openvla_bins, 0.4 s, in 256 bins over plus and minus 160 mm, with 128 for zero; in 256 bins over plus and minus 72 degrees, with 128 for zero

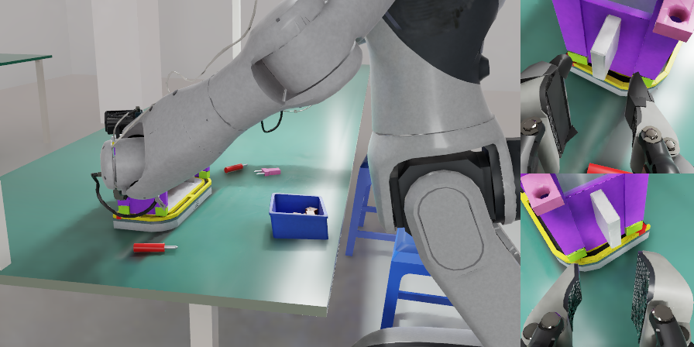R -118 -104 1475, -66 55 -51, -68 -14 72, 35. L -231 19 1100, -22 14 97, 97 -7 24, 34. Camera 452, 0 -96 -29

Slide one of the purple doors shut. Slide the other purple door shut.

120 136 124 134 119 128 71 128 127 128 128 128 128 72
